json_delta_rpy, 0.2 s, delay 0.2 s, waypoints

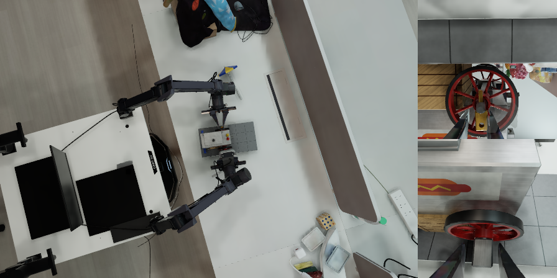R 427 -64 80, 11 79 -60, 99 -15 -1, 31. L 451 75 90, -16 -93 -32, 99 -16 0, 24. Camera 334 -94 1469, 3 9 -100, 95 -30 0

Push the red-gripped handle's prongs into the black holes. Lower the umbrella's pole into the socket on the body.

{"right": {"position": {"x": -4.2, "y": -30.6, "z": 17.0}, "rotation": {"roll": -3.2, "pitch": -2.5, "yaw": 2.7}, "grip": 0.77}, "left": {"position": {"x": 0.2, "y": 36.6, "z": 5.5}, "rotation": {"roll": 0.9, "pitch": -5.1, "yaw": -0.1}, "grip": 0.38}}
